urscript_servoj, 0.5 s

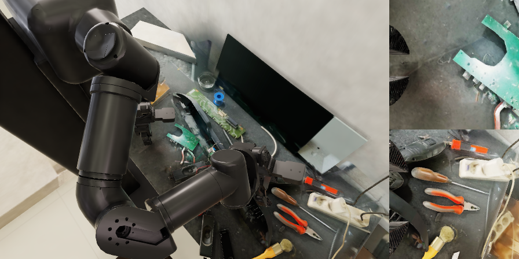R joints 60 -37 -47 -124 -109 23 -62, 185 -599 182, 22 -45 -87, -90 -43 0, 68. L joints -19 6 -92 -96 103 32 90, 22 -111 35, 0 0 -100, -57 -82 0, 30. Camera -115 -567 957, 30 35 -89, 75 -66 0
servoj([1.0391, -0.6452, -0.8152, -2.1558, -1.9072, 0.4064, -1.0881]) # right
rq_move(89) # right
servoj([-0.3283, 0.1070, -1.6131, -1.6751, 1.8064, 0.5631, 1.5684]) # left
rq_move(181) # left

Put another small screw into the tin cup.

rq_move(88) # right
servoj([-0.3253, 0.1136, -1.6279, -1.6310, 1.7670, 0.5600, 1.5057]) # left
rq_move(219) # left
